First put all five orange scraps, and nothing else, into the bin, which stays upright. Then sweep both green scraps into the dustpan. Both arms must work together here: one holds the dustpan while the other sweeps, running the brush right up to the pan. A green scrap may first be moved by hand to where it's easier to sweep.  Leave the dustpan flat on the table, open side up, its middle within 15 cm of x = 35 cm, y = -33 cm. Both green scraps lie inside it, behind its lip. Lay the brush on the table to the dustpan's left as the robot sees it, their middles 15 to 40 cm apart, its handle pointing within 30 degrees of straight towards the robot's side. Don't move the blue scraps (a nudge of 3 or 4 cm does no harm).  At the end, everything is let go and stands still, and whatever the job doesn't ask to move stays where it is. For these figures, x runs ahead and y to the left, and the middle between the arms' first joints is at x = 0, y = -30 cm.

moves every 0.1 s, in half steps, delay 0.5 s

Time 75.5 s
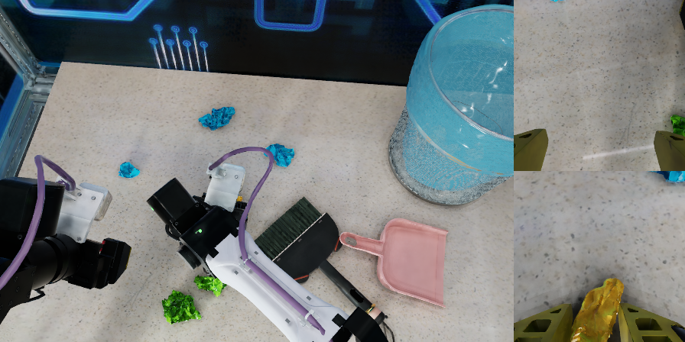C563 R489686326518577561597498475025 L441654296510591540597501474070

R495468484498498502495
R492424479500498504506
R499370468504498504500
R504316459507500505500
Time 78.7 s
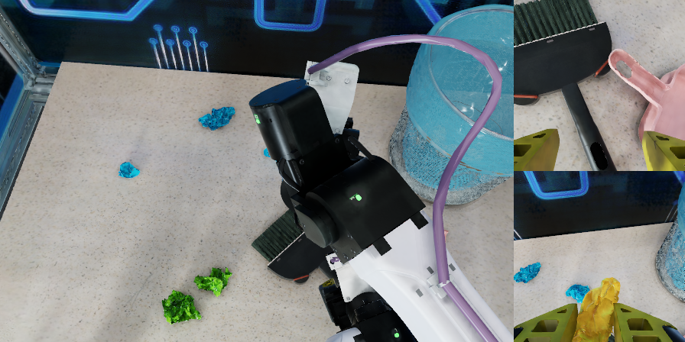C563 R523619331518558580598499479021 L540668287499578563592477531054

R498512500 L492504497501500506500
R498510500 L494504501
R498510500 L496504500
R498508500 L498504500
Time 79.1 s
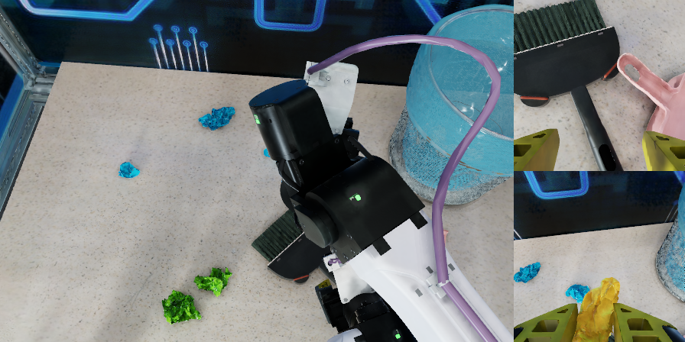C563 R523620331518558579598498479021 L538667287495577564593480531054

R498508500
R498506500
R498506500
R498504502
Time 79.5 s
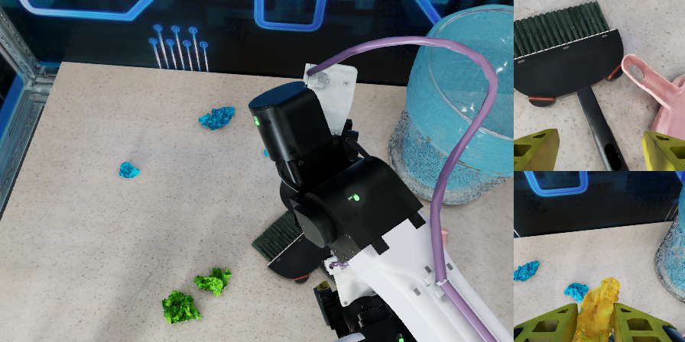C563 R523620331518558579598498479020 L538667286493576564593482531054

R498504502
R498504502498500500506
R498504500
R498504500
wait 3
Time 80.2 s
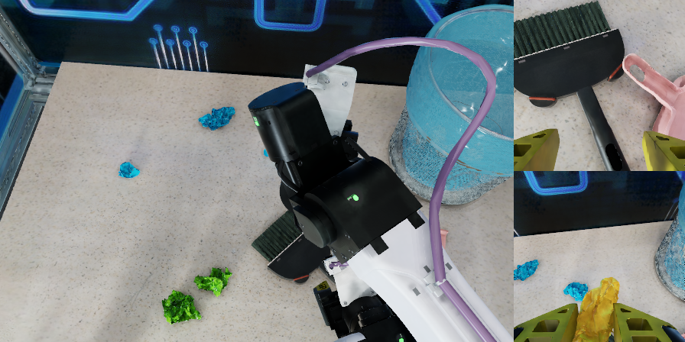C563 R523621331518558579598498479020 L538667286493576564593482531054

hold
hold
hold
hold
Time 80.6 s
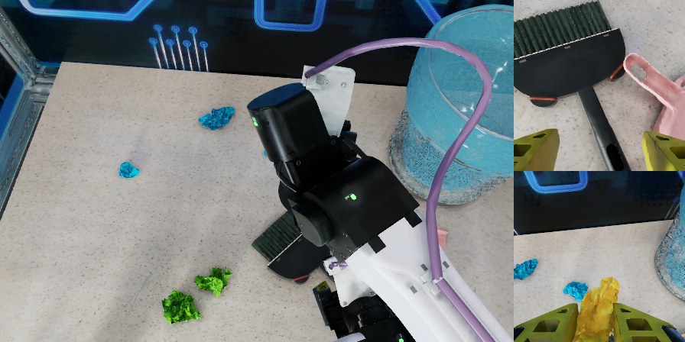C563 R523621331519559579598497479020 L537668286493577564593483531054

hold
hold
hold
hold
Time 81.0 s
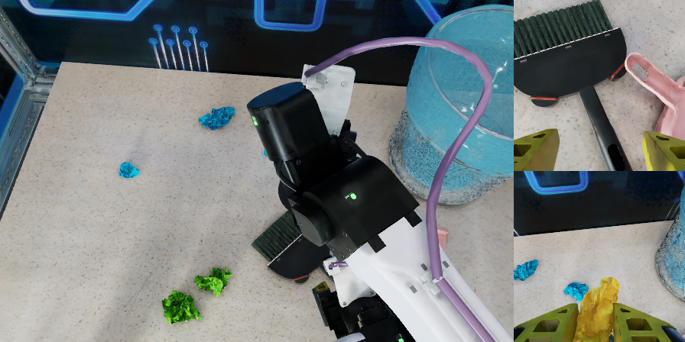C563 R523621331518558579598498479020 L537668286493577564593483531054

hold
hold
L501534510496500504500
L500570520495500508500
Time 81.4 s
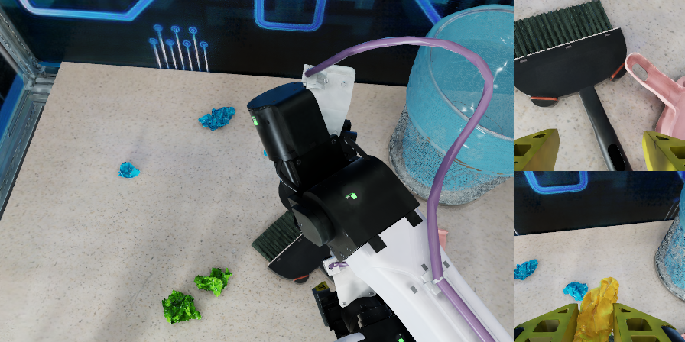C563 R523621331519559579598497479020 L537668286493577564593483531054

L498592528493500511500
L495602537491500513500
L497576530493502509500
L502550518
L509526507
L508524501
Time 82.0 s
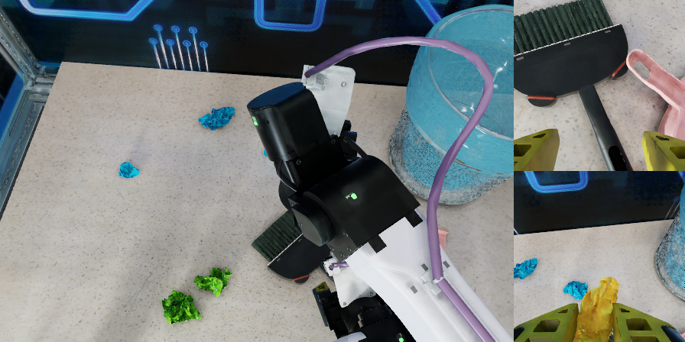C563 R523621331518559579598497479020 L537674287491577563594485532054

L506520499498504498495
L506516499498504500495
L506510499
L504506498
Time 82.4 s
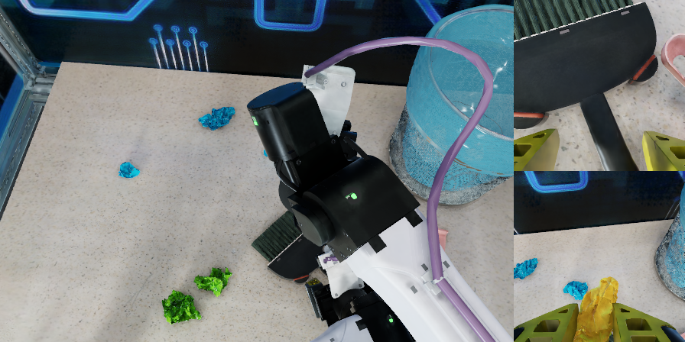C563 R523621331518559579598497479019 L536684291488578562594489533054

L504506498
L504506498
L502506498498502500495
L502506498498502500495
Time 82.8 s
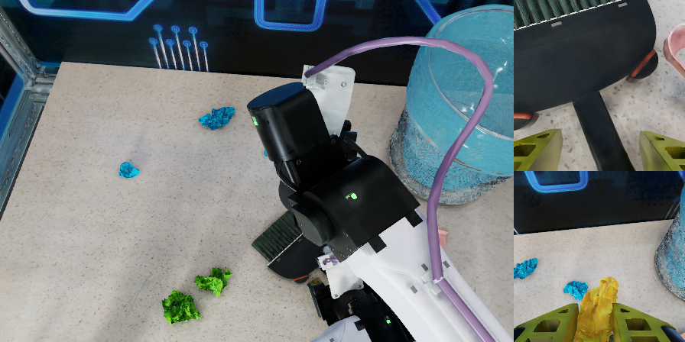C563 R523621331518559579598497479019 L537686291488578562594488533050

L502506498498502500491
R500498500500500500506 L498506498498500502491
L496506498498500502491
L494506497496500504491
L494506497496500504491
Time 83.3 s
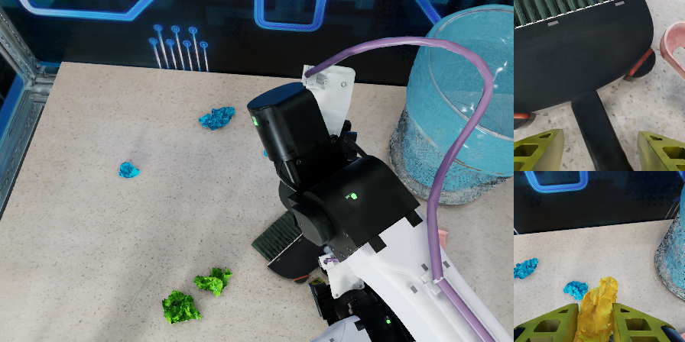C563 R523621331518559579598497479019 L537686291489578562594488532044

R500504500 L492506497496500504491
L494506497498500504491
L494504499498500504491
L496502500500500502491
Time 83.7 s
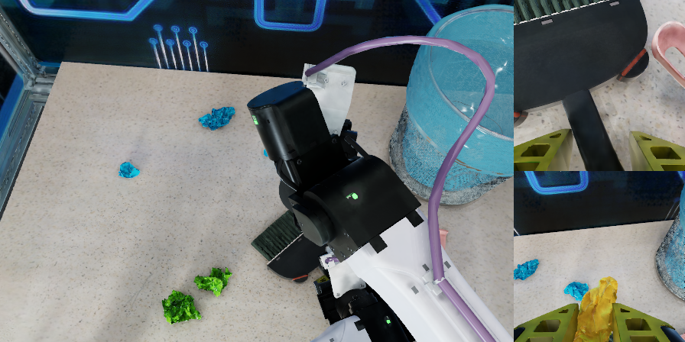C563 R523621331518559579598498479019 L538686291490578562594486531031

L496502500500500502491
L496502500500500502495
L496502500500500502495
L483468508502500496495
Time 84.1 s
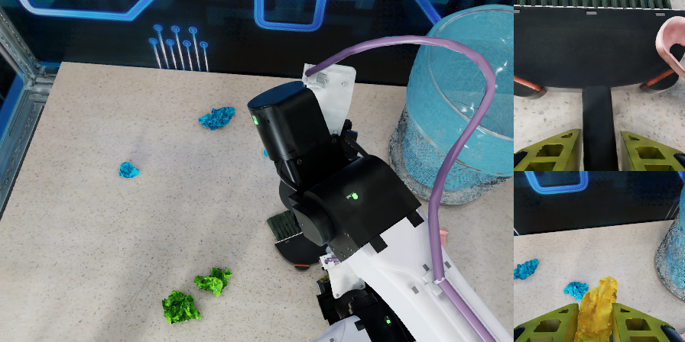C563 R523621331518559579598497479019 L538686291490578561594488531022

L467436515505500490506
L426422527505500490500
L401408541507498487500
L410380546508502481500
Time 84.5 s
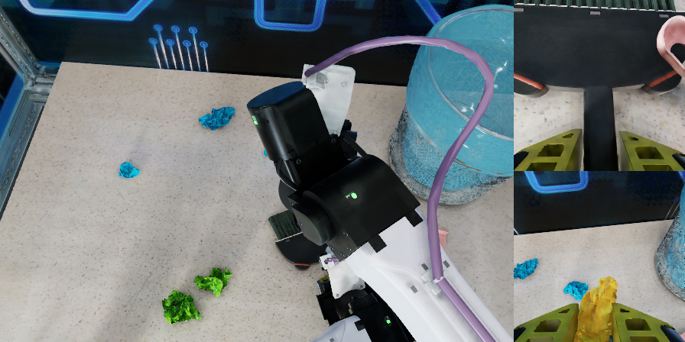C563 R523621331518559579598497479019 L538686291490578561594488531022

L432354546512506477500
L467358537514510477500
L484376527512512481500
L502412518511510483500
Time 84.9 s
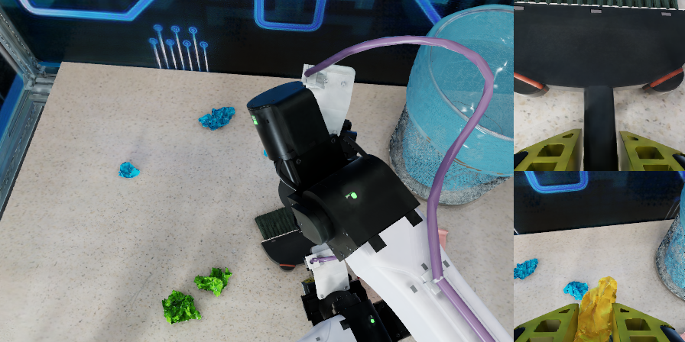C563 R523621331518559579598497479019 L520685291483580557595497532022

L507438513511506485500
L511446513511502483500
L515442515514500481500
L516440517514500481500
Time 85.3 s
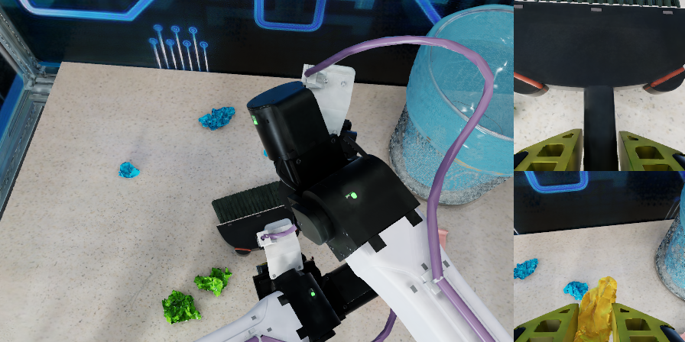C563 R523621331518559579598497479019 L510673295485581557595497530022

L516440519514498481500
L514440517514498481500
L513446515513498483500
L511464511511498487500
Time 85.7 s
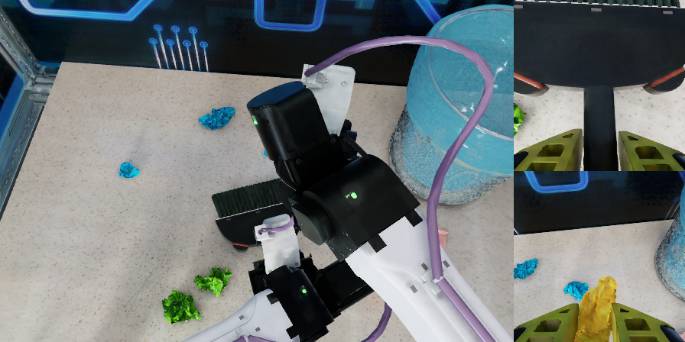C563 R523621331518559579598497479018 L509673295485582556596499527022

L505486508506498495500
L500502504
L498506502
L498506502
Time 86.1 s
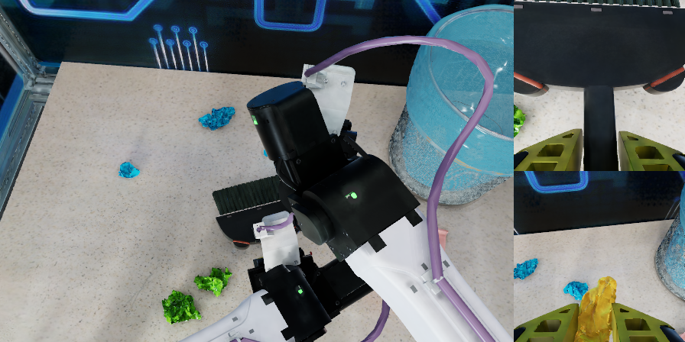C563 R523621331518559579598497479018 L510667296490580559596492527022

L498506502
L498506502
L498506502
L500508500
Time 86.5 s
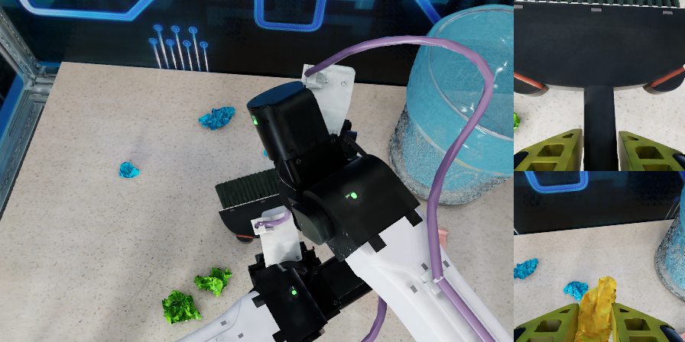C563 R523621331518559579598497479018 L511664296493579560596489526022

L500508500
L500508500
L500508500
R520470504506500499500 L478468498503512494500
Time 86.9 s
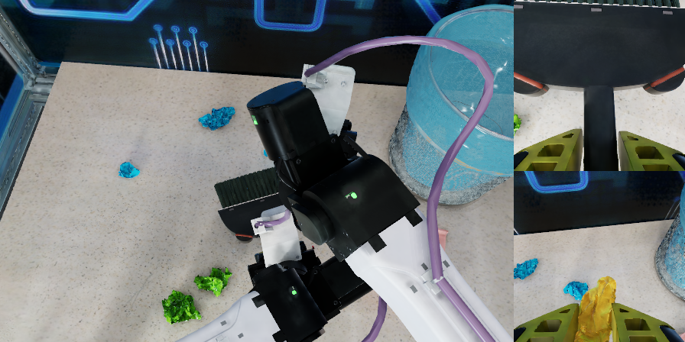C563 R523621331518559579598497479018 L511664297492579561596489527022

R539438507512500501500 L457426494507526485500
R570406518518498498500 L415420487505550486500
R599374527526496498500 L400408487504570482500
R626358535530494499500 L396434487501588486500
R636348540534492499500 L404468482497600494500
R640364544534488499506 L414496476492610501500
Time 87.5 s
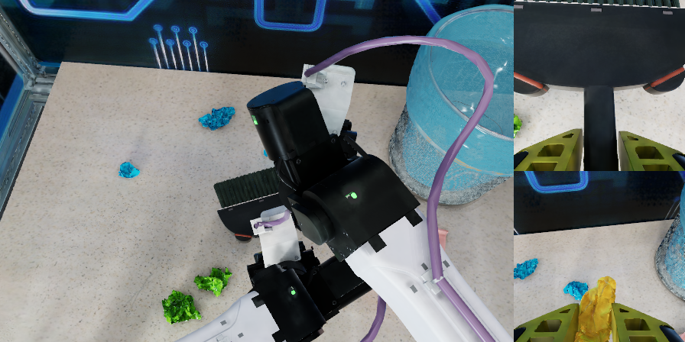C563 R524621331519559578598497479018 L507666296492579561597492524022

R639386548532486499500 L419506469488616503500
R637414550528484498500 L427498466490618499500
R635430550526482498500 L430494458490618495500
R631440551524482498500 L433492446489616493500
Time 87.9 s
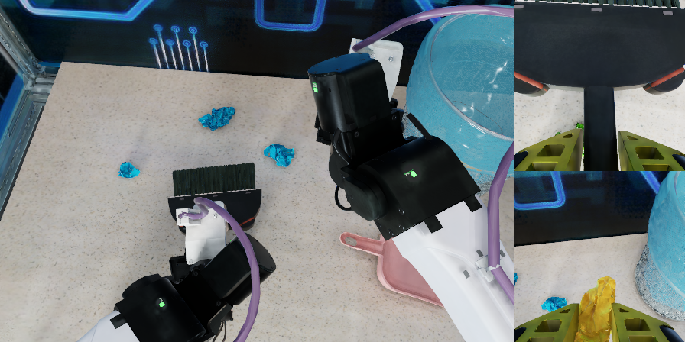C563 R543612337522556580597496477018 L481656295509581558599489500022

R629448555524480498500 L436486439491612491500
R612482560514480499500 L443474443495610488500
R596526564504480500500 L446468455499606486500
R553570554490482501500 L442474455497604486500
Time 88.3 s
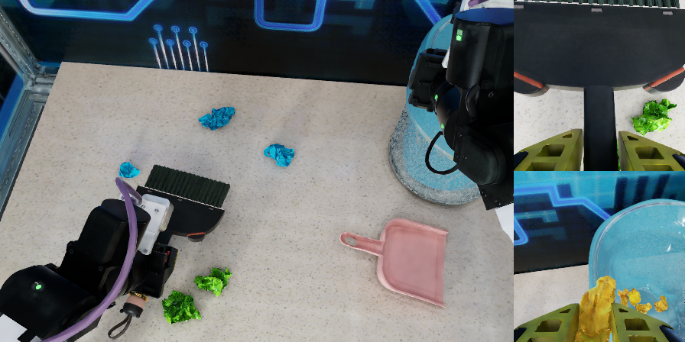C563 R574604346522550584597497476018 L456660295525588540590494458022

R521596538478482502500 L437478449495602486500
R498602524474486502500 L433478448495602484500
R487600515472488502500 L431478446497600484500
R491592509472490502500 L445480449496590482500
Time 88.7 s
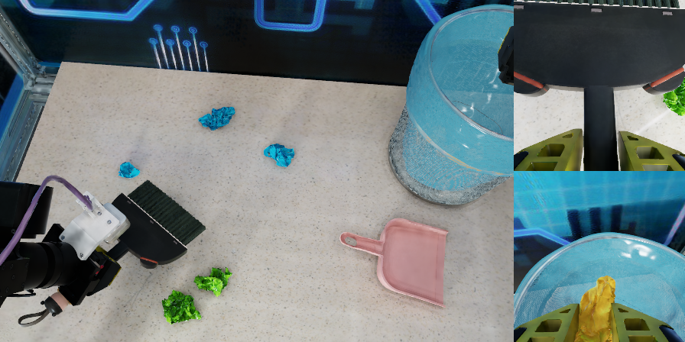C563 R595602353520546586597500477018 L440660291532592523570493429022

R493586509474492502500 L457480450497578484500
R494556505484492501526 L488480455496556482500
R492530499490494501526 L513480463496536482500
R494508497496494500514 L527482467494522482500
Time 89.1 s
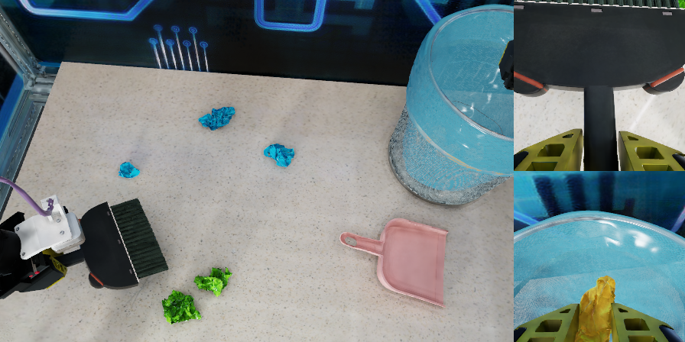C563 R599622358515560579598499481018 L419659289535594503532491406022

R494500499500494498500 L532482475494514482500
R494498501500494498500 L532482479494508482500
R494498501500494498500 L532482481494506480500
R493448493514494497500 L531484483494502482500
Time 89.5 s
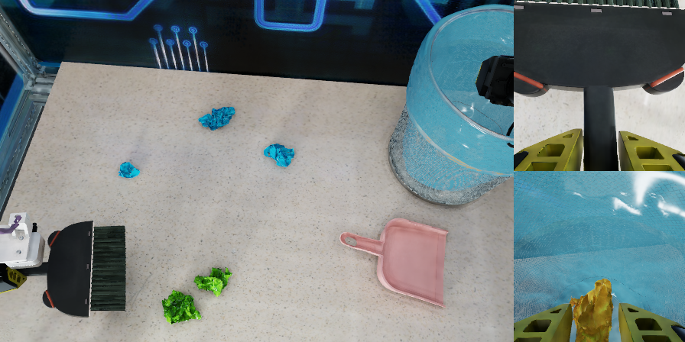C563 R599631359514567573598499482043 L412659286533594494509491401022

R495398484526496496500 L527486490497500484500
R494342474540498494500 L522490494499498488500
R493274470559498491500 L514494499499498492500
R474256454562484493500 L508496501
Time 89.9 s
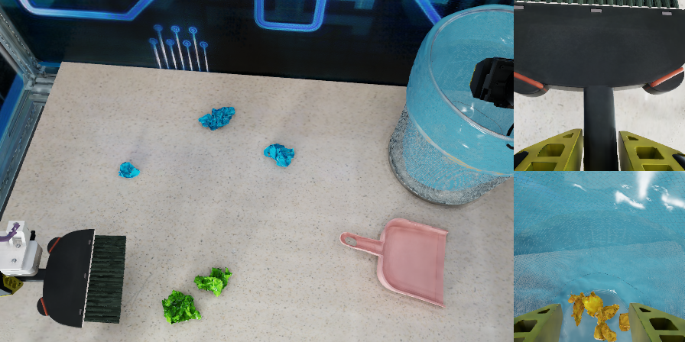C563 R599631359513567573599499483043 L412659284534594491504490401022

R454272438556472495500
R423352420530450497500
R398428411506432497500
R381482402488420497500
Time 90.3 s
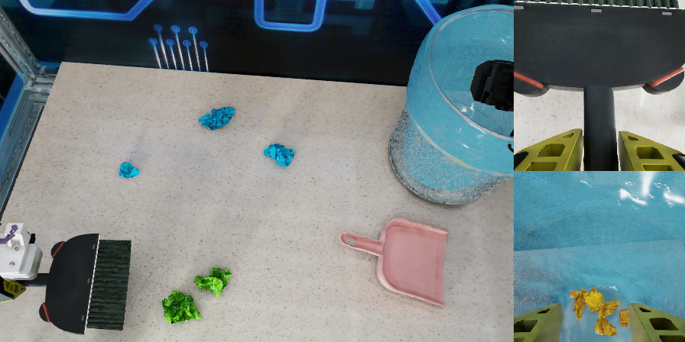C563 R597618355513560579599499485043 L415657283540591490503487401022

R374512393473414494500
R373526379467412489500
R374522369467412485500
R378540374468416479500
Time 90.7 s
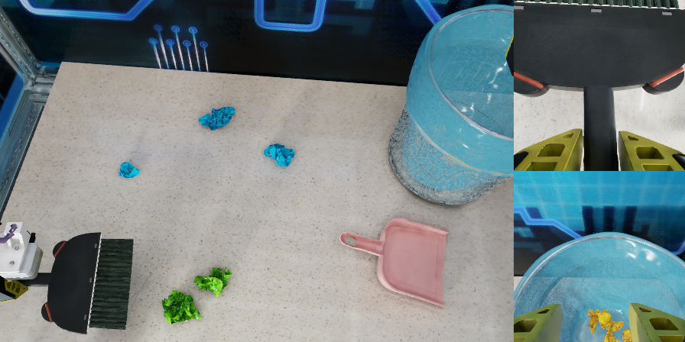C563 R587596344494548587600499508043 L416657283541591490503487401022

R385576384463420471500
R407626398454430460500
R426646408452436452500
R449668422453446440500
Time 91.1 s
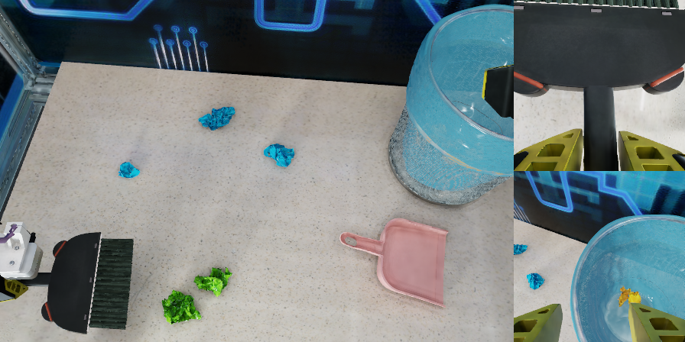C563 R574598331468559574591497541043 L416657283540591490503488401022

R470686436454454430500
R489688449457462423500
R502678460461464421500
R509670469471468420500
